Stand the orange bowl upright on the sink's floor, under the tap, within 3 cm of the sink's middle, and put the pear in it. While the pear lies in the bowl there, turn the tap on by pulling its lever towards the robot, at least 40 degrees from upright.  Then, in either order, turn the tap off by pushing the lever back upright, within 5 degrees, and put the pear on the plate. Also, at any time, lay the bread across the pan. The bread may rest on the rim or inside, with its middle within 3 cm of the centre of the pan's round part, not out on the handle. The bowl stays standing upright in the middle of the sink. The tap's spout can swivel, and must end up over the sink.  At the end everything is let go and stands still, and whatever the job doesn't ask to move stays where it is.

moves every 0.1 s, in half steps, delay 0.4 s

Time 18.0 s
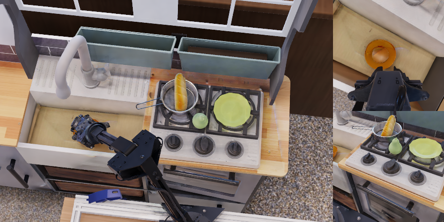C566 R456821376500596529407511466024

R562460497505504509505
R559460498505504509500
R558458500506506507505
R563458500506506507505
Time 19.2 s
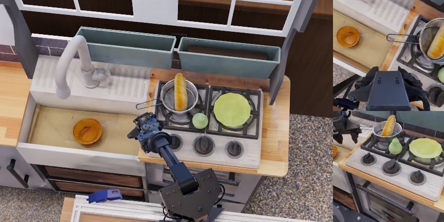C566 R492801370492594534406504466041

R574476509503506503500
R571478511505508504500
R548482509504508502500
R539488511504506502500
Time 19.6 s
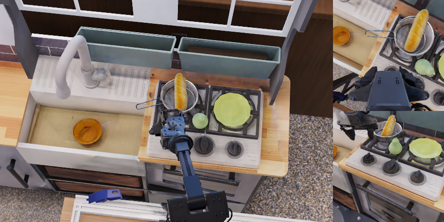C566 R505795370490593535406502467046

R538494513
R538496513502506501500
R532496511502506501500
R527498509
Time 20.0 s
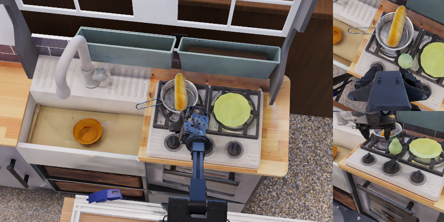C566 R515792371489593535405500469046

R523498507
R521498506
R521498506
R521498506502504501500
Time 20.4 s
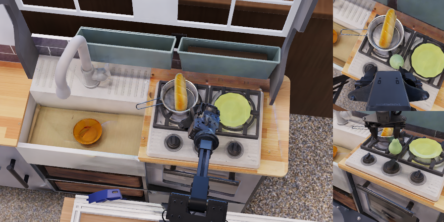C566 R521791373489592537405500470046

R519498508
R513500505
R507498503
R505498504
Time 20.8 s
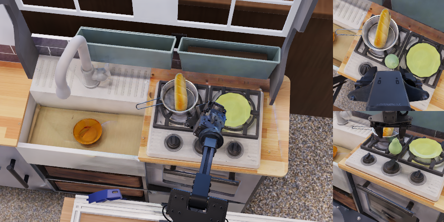C566 R524791373488592537404500470046

R505498504
R506498502
R506498502
R504500502
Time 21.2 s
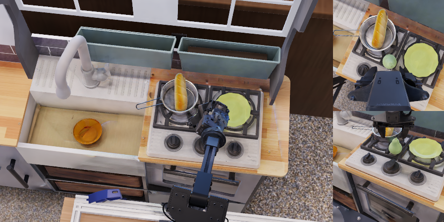C566 R525791374488592538404500471046

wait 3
R499516508
R495534513
R491540516
R491536511
R490530509
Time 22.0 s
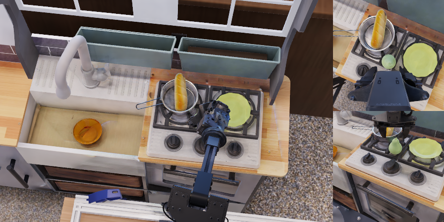C566 R526791374488592538404499472046

R491526507
R491520505
R494516504
R495510502500498500494
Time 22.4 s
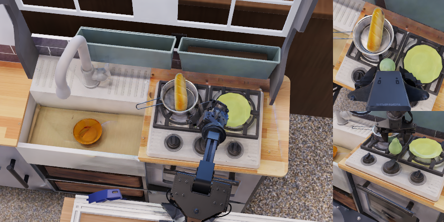C566 R526797377489592538404499473046

R496506500502498501494
R496502500503498499488
R498502499501500498488
R497500501501500498488
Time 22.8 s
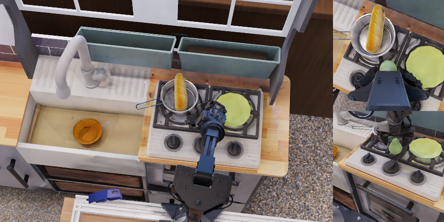C566 R525801378488592538404499472045

R497502501501500498488
R498502499500500500488
R498500499500500500488
R498502499500498500488
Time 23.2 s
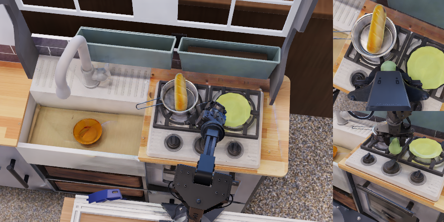C566 R524801379487592538404498472030

R498500499500500500489
R498500499500500500489
R498500499500500500494
R498500499500500500494
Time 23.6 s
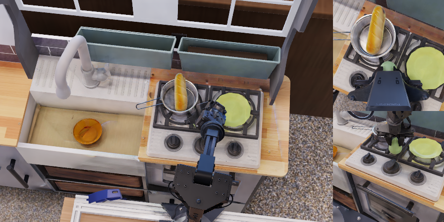C566 R525801379488591539404499472021

R498482499500500500494
R500466500500500500504
R497444501
R501424503
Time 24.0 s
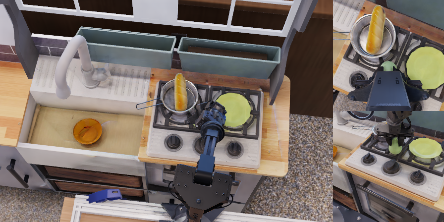C566 R525801379488591539404499472020

R504446506
R505478504
R504494502
R504496500
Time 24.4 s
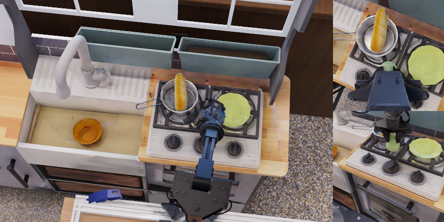C566 R523795378487592536404497473020

R504496500
R504496500
R504496502
hold
hold
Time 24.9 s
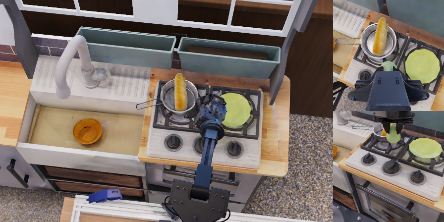C566 R523790378487592538404498473021

hold
hold
R477490488500498500500
R454482479498496499500
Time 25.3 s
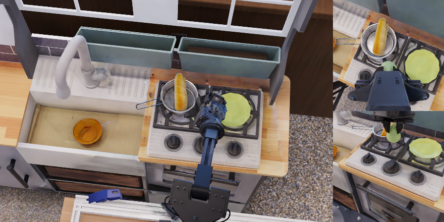C566 R523790378487592538404498472021

R434478482501492498500
R425486483500492500500
R423490482500492500500
R453494488500492500500
R451502493500492500500
R438508494498496499500
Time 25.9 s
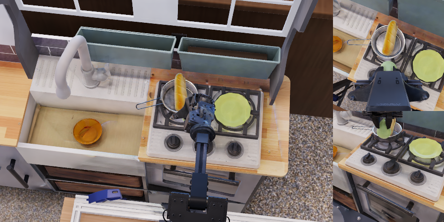C566 R515786376487592538404498472021

R421510494498490499500
R448506496500492500500
R452514502500492500500
R438518509
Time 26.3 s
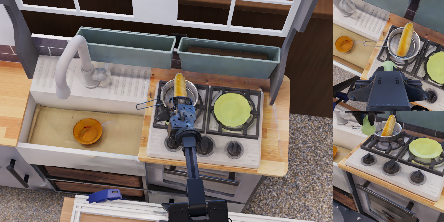C566 R504785374487592536405498470021

R423522508501492498500
R448516505501492498500
R452520506500492500500
R442528511
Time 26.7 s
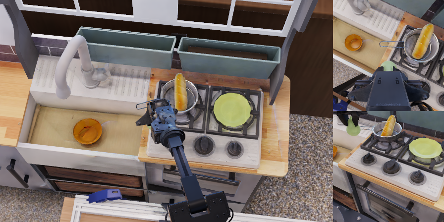C566 R493788373486593534405498468021

R428536512500492500500
R450524506500492500500
R456526508
R445536512502496501500
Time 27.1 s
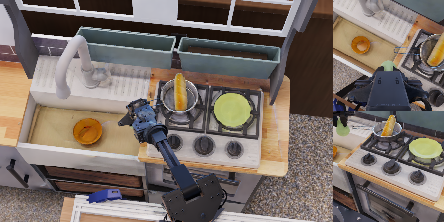C566 R483791374486593533406498465021

R435544512499492502500
R455530505499492502500
R460534508
R452544513500496500500
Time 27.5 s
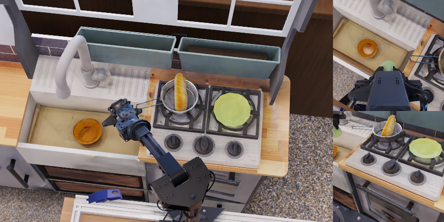C566 R473796376486594532407499463021

R443556512498492499500
R461538506
R467538506
R461552510502496501500
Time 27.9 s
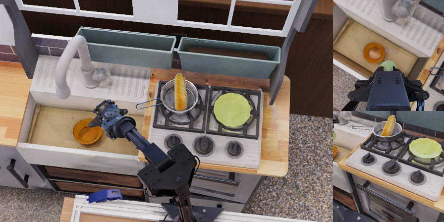C566 R464803378485594531408498461020

R457560511500492500500
R464562505498494499500
R470558505500494500500
R480548503
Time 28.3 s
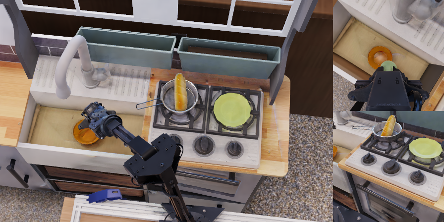C566 R456812381485594531409499458020

R485538500
R487526499
R489520500
R492512499501500503521
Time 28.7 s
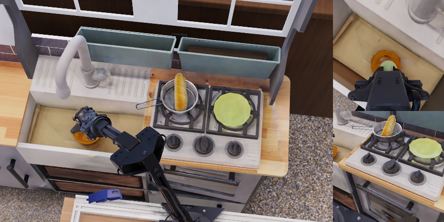C566 R450823382485594529411499455020

R494504500501500503521
R496502500501498503513
R496502500
R496502498
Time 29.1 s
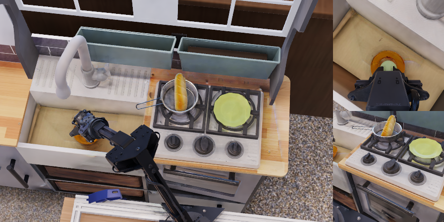C566 R449827382485595529411499455024

R496502498
R496502498
R500486496
R502466494
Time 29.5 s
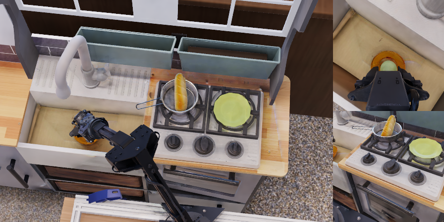C566 R449828383484594529410499456040

R504444491
R505422489
R503448493
R502480496
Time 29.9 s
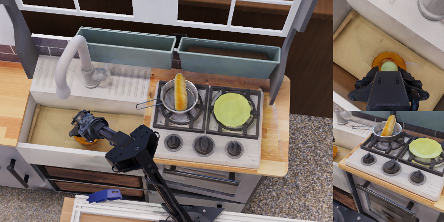C566 R448827383483594530411499454040

R504496495
R505502493
R504500495
R502502494
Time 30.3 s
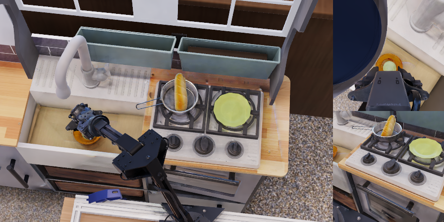C566 R448815383482593532411499454040

R502500496
R502502496
hold
hold
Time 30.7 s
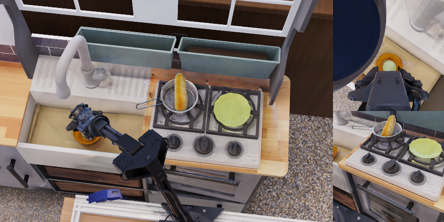C566 R448815382482593532411499454040

hold
hold
R511492520506508500500
R524484536514518502500
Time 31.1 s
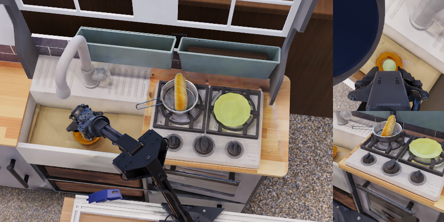C566 R449816382483594531411499454040

R533466546520524504500
R539452548523526507500
R538440550527526509495
R533440546525526508495
R531442547525526508495
R534446550526526506500
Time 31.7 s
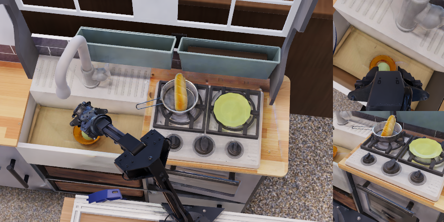C566 R453813386488591539406502466040

R529452555524524505500
R526462554520522504500
R521472543516518504500
R515488538510512502500
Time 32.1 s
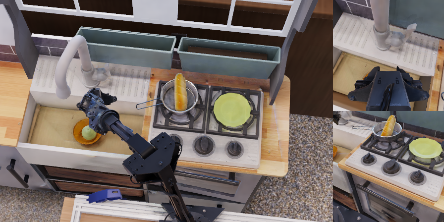C566 R459802394493582556401502485035

R511494537506506500500
R511500532504506502500
R510500528504506502500
R507500525
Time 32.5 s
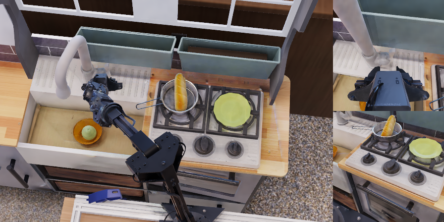C566 R463795403498574567400499498034

R509500521503504499500
R509500521
R509500521504504500500
R509500521
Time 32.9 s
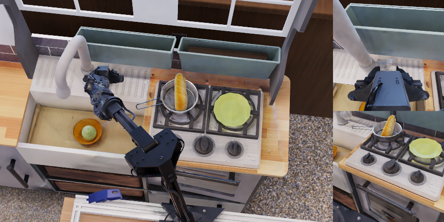C566 R464795408500572569400498501034

R507502514
R508500507
R505500504
R504498506
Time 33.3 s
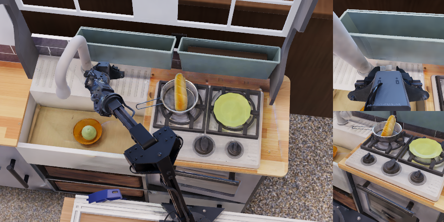C566 R464795411501571570400499503034

R504498506
R505500504
R505500504
hold
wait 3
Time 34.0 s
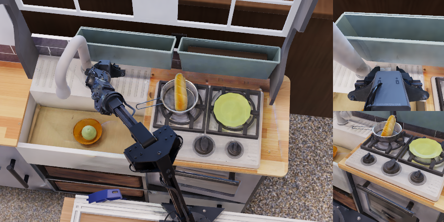C566 R465795412502571571400498504034

R500500500500500500495
R500502500500500500495
R500500500500500500494
R500500500500500500494
R500500500500500500494
R500500500500500500494
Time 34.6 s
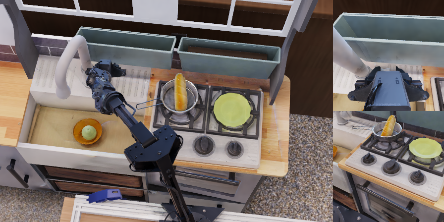C566 R465795412502571571400498504031

R498500499500500500494
R500500500499500502494
R498500499500500500494
R500500500500500500494
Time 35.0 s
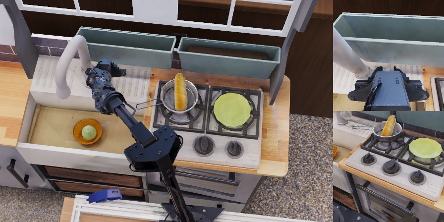C566 R465795412502571571400498504023

R502500501500500500494
R502500501500502500495
R504500502500502500495
R504500502500500500495
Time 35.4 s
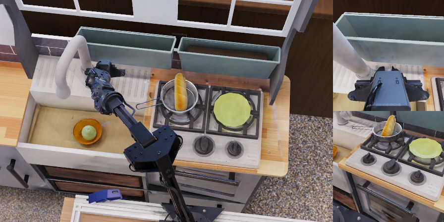C566 R465795412501571571400498504015

R502500501500500500507
R500502483511502500500
R498508462520502497500
R495514455519496495500
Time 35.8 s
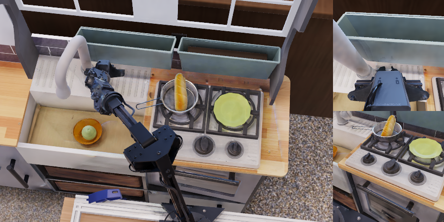C566 R464795412501571571400498503013

R494524457515496495500
R496520466513498494500
R501516477505500493500
R499514482504500495500
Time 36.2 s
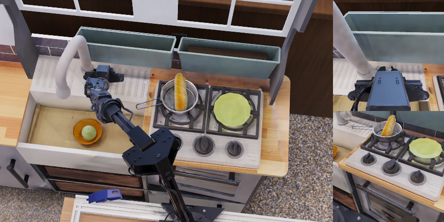C566 R464795409502563578400497506013

R500516485508500497500
R500518483507500494500
R499518482504498495500
R499518482504498495500
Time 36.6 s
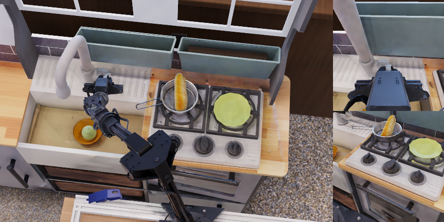C566 R463798405502555583400498504013

R500520483506500496500
R500518485505500493500
R499516487500498494500
R500512489
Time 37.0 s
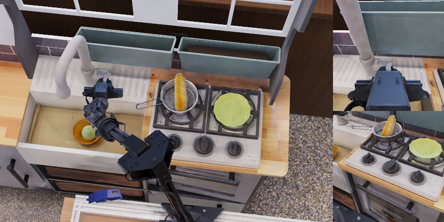C566 R463799403503550587400497505012

R500512489
R499510491
R499510491
R499510491
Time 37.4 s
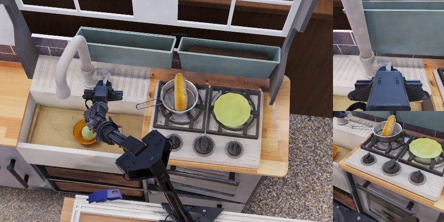C566 R463800403503546589400499504012

R501508492
R500504496
hold
hold
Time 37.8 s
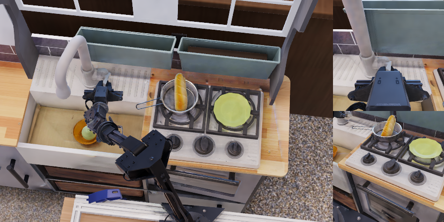C566 R463800402503546589400499504012

R501488507491500501500
R502474516484500502500
R503464529482502508500
R505458541484502508500
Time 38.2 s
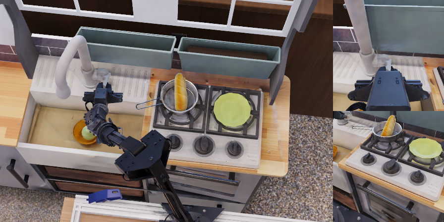C566 R463801402503546589400500503012

R511462548486504507500
R512464550492504510500
R511470548494504510500
R508480533497504507500
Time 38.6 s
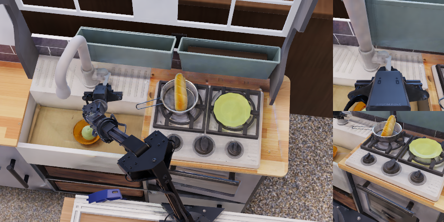C566 R463801401504560580400504502013

R509484532500504506500
R508488529498502506500
R508488529498502504500
R508490529498502504500
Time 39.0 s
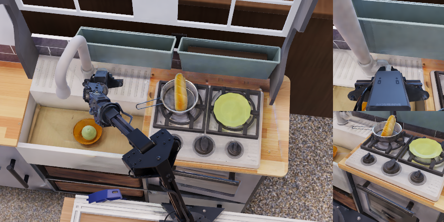C566 R464796407503568573400502503013

R508492529497502503500
R508492527497502503500
R506492522
R507492516
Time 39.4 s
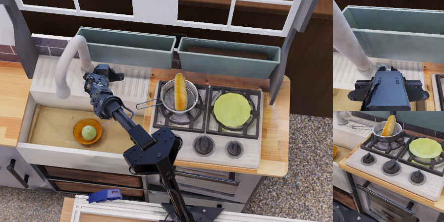C566 R464795410502571571400500503013

R504494512
R504492512
R504492512
R504494510
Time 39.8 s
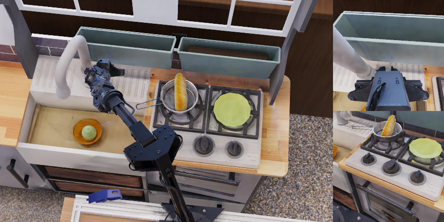C566 R464795412501573568400498503013

R503494508
R504496506
R503496503
R501496503
R501496503
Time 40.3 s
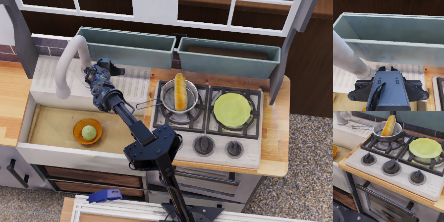C566 R464795413501573568400498504013

R501496503
hold
R502498501500500500524
R502498501500500500524
R498500499500500500514
R487500495
R489500495
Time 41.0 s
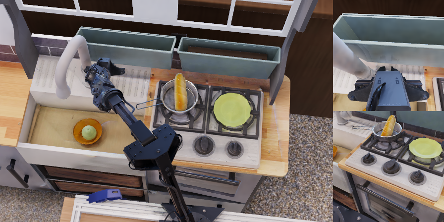C566 R465795414501573568400498504018

R491500494
R493500497
R494494483
R496486468
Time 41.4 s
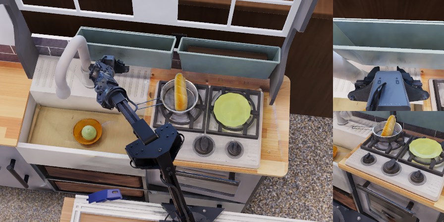C566 R467795415503573568400498506036

R493480448
R491466436
R495474455
R489512463492490499500
